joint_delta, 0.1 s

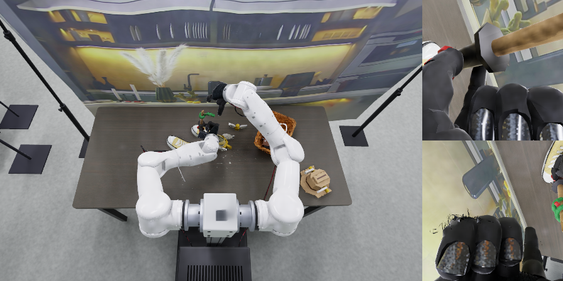R joints -19 -71 44 -84 -43 -26 67, 553 -21 403, -13 2 -99, -84 -53 10, 79, tips -40 -105 206, -28 -206 202, 2 -128 109, 15 -127 98, 24 -125 89. L joints 33 -71 3 -80 107 -9 -53, 574 72 155, 46 73 -51, 84 -54 -1, 15, tips -8 146 188, -3 163 182, -18 123 105, -6 123 92, 0 126 80. Camera -151 42 1347, 47 -2 -88, 0 -100 2

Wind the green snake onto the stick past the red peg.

R503502495499502501498501t500500500i501501500l500500500 L502491502523504505507485t500500500i500500500r500500500l500500500
